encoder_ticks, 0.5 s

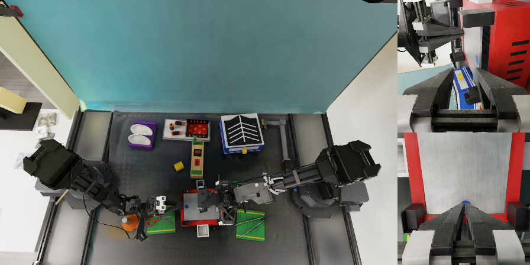R joints 12 9 26 -3 39 10, -73 -65 76, -3 28 -96, 100 8 -1, 0. L joints -30 10 61 -40 -58 104, -85 84 102, 8 -95 -29, -1 29 -96, 27. Camera -232 8 1034, 44 1 -90, 4 -100 1
2183,2147,2345,2017,2488,2156,0,1708,2161,2737,1597,1388,3227,27

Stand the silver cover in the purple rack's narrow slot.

2184,2158,2355,2015,2472,2160,0,1708,2161,2737,1597,1388,3227,26
